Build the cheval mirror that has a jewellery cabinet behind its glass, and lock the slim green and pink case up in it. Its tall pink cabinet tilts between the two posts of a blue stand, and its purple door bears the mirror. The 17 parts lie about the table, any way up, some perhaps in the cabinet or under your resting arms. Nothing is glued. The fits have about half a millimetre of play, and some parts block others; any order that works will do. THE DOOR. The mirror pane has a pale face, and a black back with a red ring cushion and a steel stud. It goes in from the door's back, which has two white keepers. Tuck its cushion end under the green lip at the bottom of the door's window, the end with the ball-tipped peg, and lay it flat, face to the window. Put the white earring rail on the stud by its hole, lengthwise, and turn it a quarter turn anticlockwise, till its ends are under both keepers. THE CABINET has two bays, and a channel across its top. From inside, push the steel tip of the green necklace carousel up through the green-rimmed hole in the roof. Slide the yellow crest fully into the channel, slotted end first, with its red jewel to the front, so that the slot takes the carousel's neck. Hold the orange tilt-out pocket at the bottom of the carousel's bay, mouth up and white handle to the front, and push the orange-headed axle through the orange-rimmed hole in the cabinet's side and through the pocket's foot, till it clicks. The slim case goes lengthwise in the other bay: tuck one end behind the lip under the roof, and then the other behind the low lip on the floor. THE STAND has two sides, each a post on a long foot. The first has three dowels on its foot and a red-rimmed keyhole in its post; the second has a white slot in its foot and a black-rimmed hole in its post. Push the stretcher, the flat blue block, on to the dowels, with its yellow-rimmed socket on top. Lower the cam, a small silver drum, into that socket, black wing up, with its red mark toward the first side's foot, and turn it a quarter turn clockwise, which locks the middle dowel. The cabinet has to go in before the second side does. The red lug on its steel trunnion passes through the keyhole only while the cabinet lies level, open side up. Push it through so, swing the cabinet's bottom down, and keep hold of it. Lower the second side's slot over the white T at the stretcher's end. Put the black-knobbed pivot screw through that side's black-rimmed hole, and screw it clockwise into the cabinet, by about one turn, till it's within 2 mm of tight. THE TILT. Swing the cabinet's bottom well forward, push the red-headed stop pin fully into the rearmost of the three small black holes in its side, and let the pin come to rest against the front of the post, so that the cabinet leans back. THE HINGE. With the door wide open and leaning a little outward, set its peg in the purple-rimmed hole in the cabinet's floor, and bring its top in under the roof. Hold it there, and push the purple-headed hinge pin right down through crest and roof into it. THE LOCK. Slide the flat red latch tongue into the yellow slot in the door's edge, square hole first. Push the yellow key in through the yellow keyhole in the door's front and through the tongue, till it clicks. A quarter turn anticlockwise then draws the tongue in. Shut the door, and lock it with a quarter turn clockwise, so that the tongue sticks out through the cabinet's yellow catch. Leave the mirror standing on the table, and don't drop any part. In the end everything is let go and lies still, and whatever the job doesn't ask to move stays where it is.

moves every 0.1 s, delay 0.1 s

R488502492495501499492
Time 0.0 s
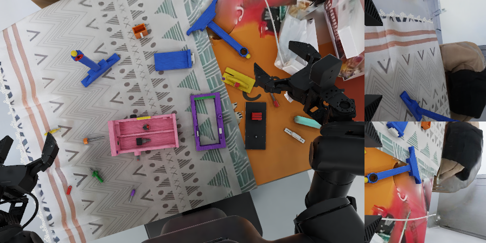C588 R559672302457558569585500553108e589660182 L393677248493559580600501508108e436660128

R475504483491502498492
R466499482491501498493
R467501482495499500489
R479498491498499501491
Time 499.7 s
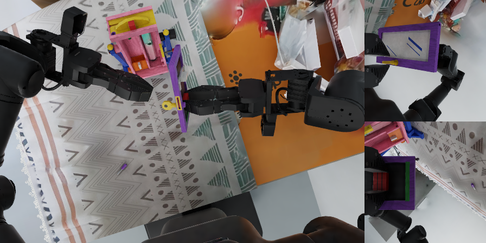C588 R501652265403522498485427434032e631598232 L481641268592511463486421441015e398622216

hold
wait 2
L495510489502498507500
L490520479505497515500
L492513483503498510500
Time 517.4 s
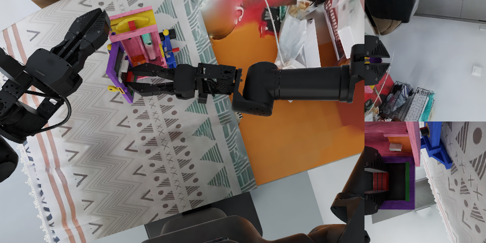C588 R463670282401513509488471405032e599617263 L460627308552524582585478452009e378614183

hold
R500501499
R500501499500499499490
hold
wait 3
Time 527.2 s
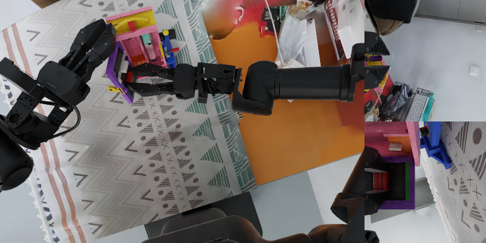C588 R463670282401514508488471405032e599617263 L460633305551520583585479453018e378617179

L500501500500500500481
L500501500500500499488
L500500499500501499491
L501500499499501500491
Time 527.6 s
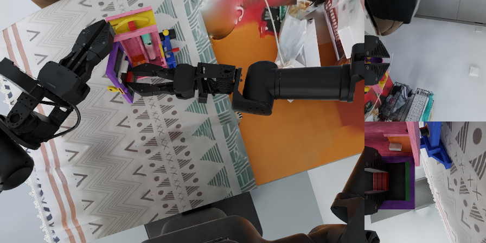C588 R463670282401514508488471405032e599617263 L460633305551520583585478453009e378617179

L501500499499500500491
hold
hold
hold
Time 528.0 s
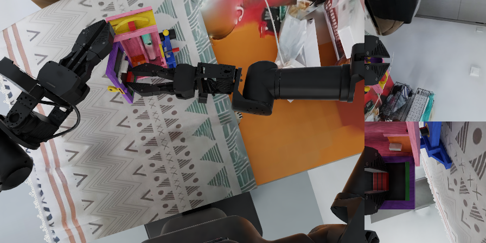C588 R463670282401514508488471405032e599617263 L460633305551521583585478453009e378617179

hold
L500501499501500499491
L500503498502500498491
L501505498502500500491
L502507498501501503491
L502508498498501503491
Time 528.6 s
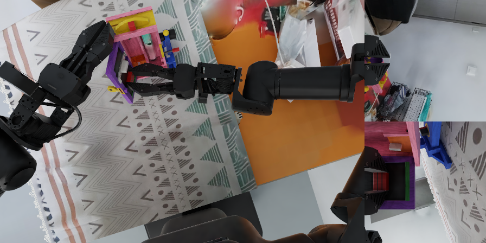C588 R463670282401514508488471405032e599617263 L460633304551517584586480452009e378618179

L502509498495501503491
L501507499496501500491
L500505499497500498491
L500505499499499497491
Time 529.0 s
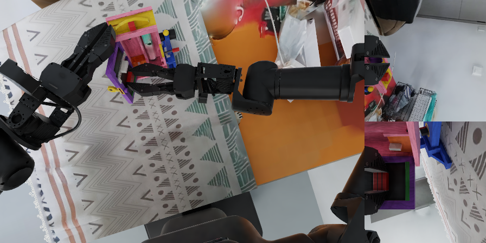C588 R463670282401514508488471405032e599617263 L460635304552522583585478453009e378617179

L500505498501499497491
L501505498501500500491
L502505498500501502491
L501504499
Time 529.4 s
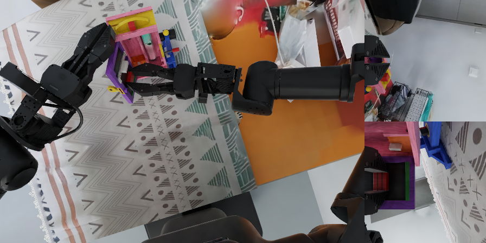C588 R463670282401514508488471405032e599617263 L460635304551519584585478453009e378618178

L501503499
L501503499
L501503499
L501503499
L501503499
L501503499
L501503499
L501503499
L501503499
L501503499
L501503499
L500503499
L500501500
L500500500
L500500500500500500514
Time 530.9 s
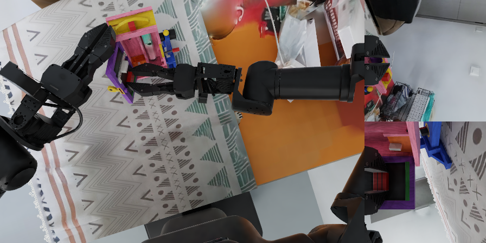C588 R463670282401514508488471405032e599617263 L460635304551520583585478453009e378618179

L500500500500500500510
L500500500500500500508
L499497501
L499497501
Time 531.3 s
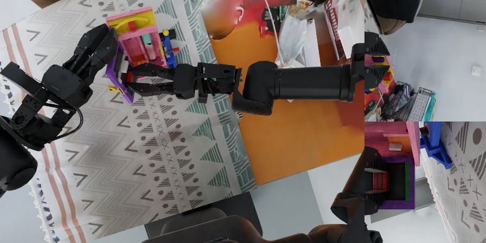C588 R463670282401514508488471405032e599617263 L460636303552520583585478452018e378617178

L499497501
L499497501
L494496494
L490494487
L492495490
L494494492
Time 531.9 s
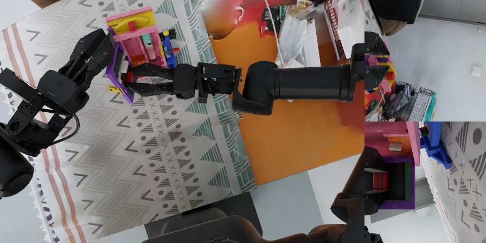C588 R463670282401514508488471405032e599617263 L458636300552521583585478453018e377616174

L493494491
L493494491
L495494493
L495494495
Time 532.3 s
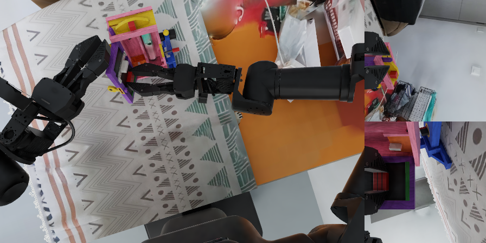C588 R463670282401514508488471405032e599617263 L456635296552521583585478453018e376613170

L495495496
L496495496
L496495495
L496495496
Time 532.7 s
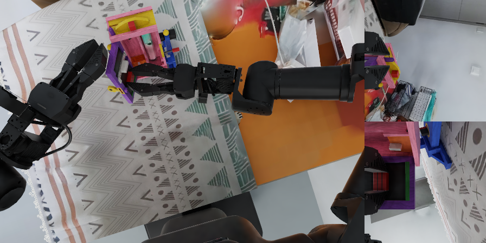C588 R463670282401514508488471405032e599617263 L455634294552521583585478453018e376612168

L497496499
L498496500
L499496501
L499496501
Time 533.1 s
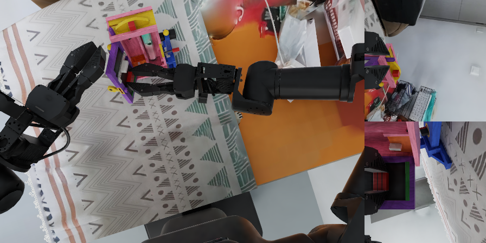C588 R463670282401514508488471405032e599617263 L454634293552521583585478452018e376611167

L499496501
L499496501
L499496501
L499496502
L499497501
L499498501
L499499501
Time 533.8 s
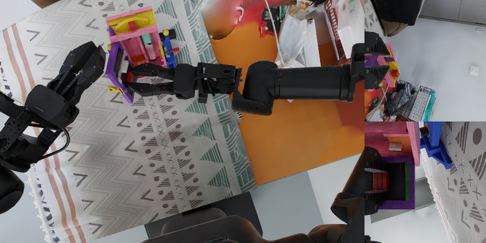C588 R463670282401514508488471405032e599617263 L454633293551520583585478453018e376610167

L499499501
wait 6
L499488497498508502500
L497477494496515504500
L490473498498516506500
L491481498498516506500
L491489497497516506505
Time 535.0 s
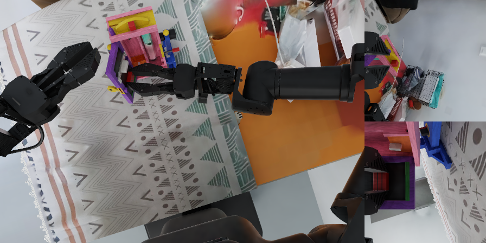C588 R463670282401514508488471405032e599617263 L454627290569529566572479434018e375607169

L492492497497516506505
L492497497496516505507
L493499497496517505500
L493503497496516505500
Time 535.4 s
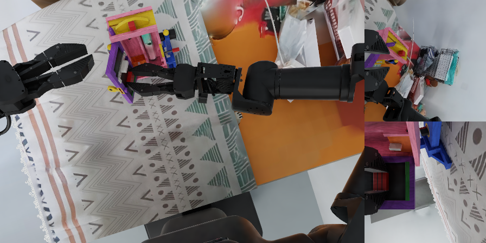C588 R463670282401514508488471405032e599617263 L451627287581539544554480418025e376606178

L493505497496516505500
L493510496496517505500
L494511496496517505500
L495515496495516505500e511506530
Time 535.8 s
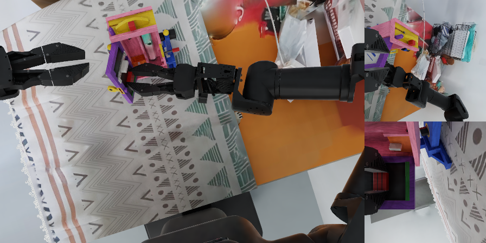C588 R463670282401514508488471405032e599617263 L449631284586547519532478408026e379607190

L495517496496516505500e512507530
L495520496496516505500
L494523495495517505500
L495527495495517505500
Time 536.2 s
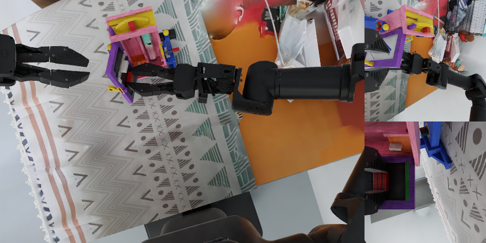C588 R463670282401514508488471405032e599617263 L447639281584554494509474404026e384609201

L495529496496515505500
L496521498497509503500
L497516499498506502500
L497516499498505502500
